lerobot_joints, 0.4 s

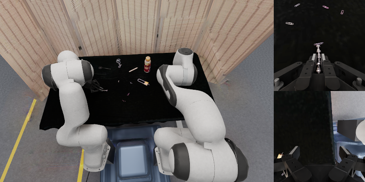R joints -1 -40 1 -154 -1 111 46, 319 -255 288, -5 -2 -100, -100 1 5, 85. L joints 3 30 19 -126 -58 116 111, 468 296 24, 0 -70 -71, -100 0 1, 11. Camera -198 -44 1131, 51 2 -86, 4 -100 0
{"right_j1.pos": -0.7, "right_j2.pos": -39.8, "right_j3.pos": 0.6, "right_j4.pos": -154.1, "right_j5.pos": -0.7, "right_j6.pos": 111.3, "right_j7.pos": 45.6, "right_grip.pos": 100, "left_j1.pos": 3.2, "left_j2.pos": 29.7, "left_j3.pos": 19.0, "left_j4.pos": -125.9, "left_j5.pos": -58.2, "left_j6.pos": 116.0, "left_j7.pos": 110.7, "left_grip.pos": 13}

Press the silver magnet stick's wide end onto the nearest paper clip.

{"right_j1.pos": -0.7, "right_j2.pos": -39.8, "right_j3.pos": 0.6, "right_j4.pos": -154.1, "right_j5.pos": -0.7, "right_j6.pos": 111.3, "right_j7.pos": 45.6, "right_grip.pos": 100, "left_j1.pos": 3.3, "left_j2.pos": 30.1, "left_j3.pos": 18.7, "left_j4.pos": -125.8, "left_j5.pos": -58.8, "left_j6.pos": 115.8, "left_j7.pos": 111.1, "left_grip.pos": 37}
